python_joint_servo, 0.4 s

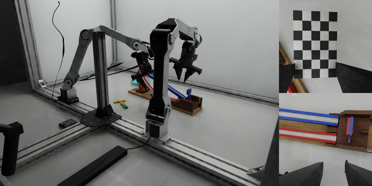R joints 6 89 74 -60 -12 7, 322 -224 186, 21 23 -95, 4 -97 -23, 30. L joints -51 114 90 -45 15 78, 251 -89 128, 0 -43 -90, -74 60 -29, 55. Camera -594 -693 500, 72 59 -36, 63 -78 0
right.servo_j([0.101, 1.552, 1.289, -1.050, -0.204, 0.127])
right.gripper.move(0.030)
left.servo_j([-0.893, 1.996, 1.573, -0.793, 0.260, 1.364])
left.gripper.move(0.055)

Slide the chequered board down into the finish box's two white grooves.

right.servo_j([0.168, 1.578, 1.347, -1.166, -0.365, 0.050])
left.servo_j([-0.821, 1.775, 1.345, -0.625, 0.335, 1.526])
left.gripper.move(0.013)
